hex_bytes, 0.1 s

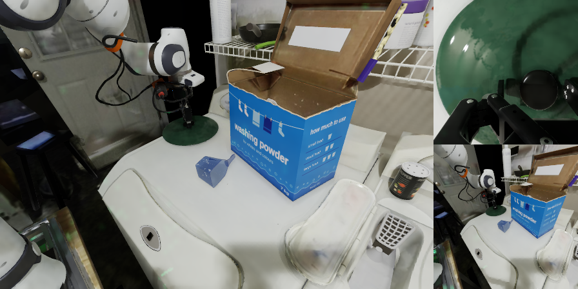R -153 417 770, -2 100 -1, -29 0 96, 69. Camera 454, -4 57 82, 100 7 0

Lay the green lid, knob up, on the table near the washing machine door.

800800800800800800339
